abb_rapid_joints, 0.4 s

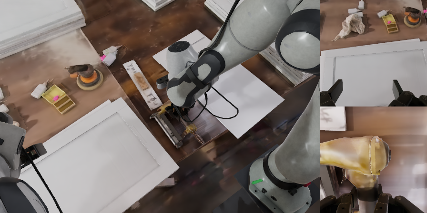R joints 4 14 11 -146 2 148 14, 379 -170 24, -21 1 -98, -2 -100 0, 36. L joints 5 -64 7 -163 3 126 9, 347 354 386, 47 1 -89, 0 -100 -1, 87. Camera 17 175 962, 42 -27 -87, -55 -84 0
T_ROB_R: MoveAbsJ [3.8,14.1,11.2,-146.2,2.2,147.7,14.2], vmax, fine, tool0;
T_ROB_R: g_MoveTo 36.3;
T_ROB_L: MoveAbsJ [4.8,-64.0,6.9,-162.9,3.0,125.7,8.6], vmax, fine, tool0;
T_ROB_L: g_MoveTo 87.2;

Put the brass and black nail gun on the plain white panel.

T_ROB_R: MoveAbsJ [3.5,11.5,11.5,-146.5,2.8,145.5,13.9], vmax, fine, tool0;
T_ROB_R: g_MoveTo 0.0;
